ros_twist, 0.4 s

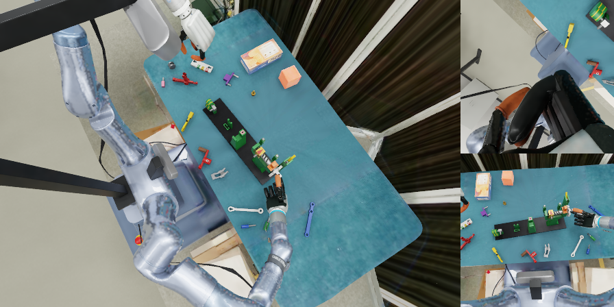R 418 -213 166, 75 61 25, 32 -1 -95, 66, tips -43 83 126, -59 138 143, -43 77 79, -57 76 66, -73 78 56. L 326 286 376, -62 -1 -78, 54 -73 -42, 18, tips 12 96 116, 35 119 140, 30 83 80, 44 81 69, 59 84 56. Camera 197 -224 1051, 12 20 -97, 87 -50 0

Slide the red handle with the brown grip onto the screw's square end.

right_twist: {linear: {x: -0.026, y: -0.082, z: 0.097}, angular: {x: -0.22, y: -0.13, z: 0.07}}
right_gripper: {position: 0.071}
right_thumb: {thumb_x: 0.000, thumb_y: 0.000, thumb_z: 0.000}
right_index: {index_x: 0.000, index_y: 0.000, index_z: 0.000}
right_middle: {middle_x: 0.000, middle_y: 0.000, middle_z: 0.000}
right_ring: {ring_x: 0.000, ring_y: 0.000, ring_z: 0.000}
right_little: {little_x: 0.000, little_y: 0.000, little_z: 0.000}
left_twist: {linear: {x: -0.027, y: -0.065, z: -0.075}, angular: {x: -0.13, y: -0.14, z: -0.39}}
left_gripper: {position: 0.030}
left_thumb: {thumb_x: 0.001, thumb_y: -0.002, thumb_z: 0.004}
left_index: {index_x: 0.000, index_y: 0.005, index_z: 0.002}
left_middle: {middle_x: 0.000, middle_y: 0.000, middle_z: 0.000}
left_ring: {ring_x: 0.000, ring_y: 0.000, ring_z: 0.000}
left_little: {little_x: 0.000, little_y: 0.000, little_z: 0.000}
